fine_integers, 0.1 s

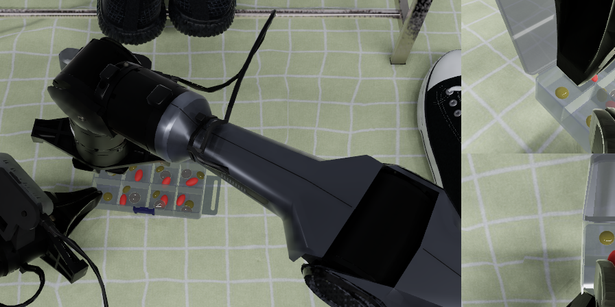R 308 124 52, 10 14 -99, -13 -98 -15, 9. L 270 144 31, 61 -65 -45, -72 -69 1, 0. Camera 12 -1 714, 42 -3 -91, -1 -100 2
30822,12419,5247,-29835,2042,-1300,874,27000,14435,3053,21846,-9278,13335,0

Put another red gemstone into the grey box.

31034,12528,3948,-29900,1838,-1457,0,27202,14616,2396,22081,-9217,13195,0
